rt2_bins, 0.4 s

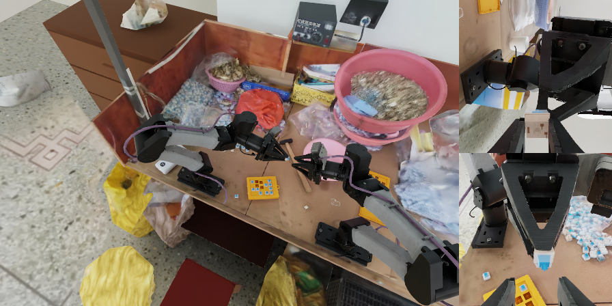R 122 -37 228, -1 97 -25, 100 1 -3, 25. L 126 13 225, 1 -99 -17, 5 -17 98, 13. Camera -353 0 928, 49 23 -84, 43 -90 0

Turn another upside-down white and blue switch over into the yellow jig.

0 128 128 128 129 128 128 184 128 128 128 128 129 128 237
